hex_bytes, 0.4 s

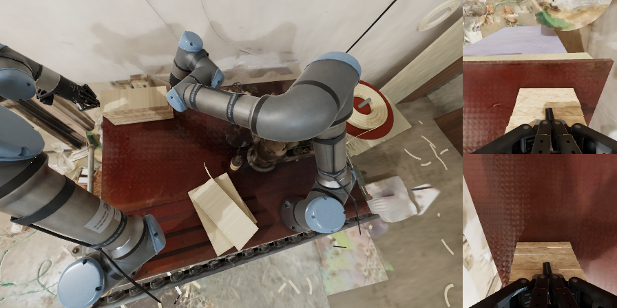R -213 692 512, -41 91 -9, 21 0 -98, 0. L -512 694 449, 41 91 9, -21 0 98, 0. Camera 776, 10 94 33, 99 -11 0

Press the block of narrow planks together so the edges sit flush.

7FE7E67FC800800800FFD7FF8267FD7FC7FF80BFFF
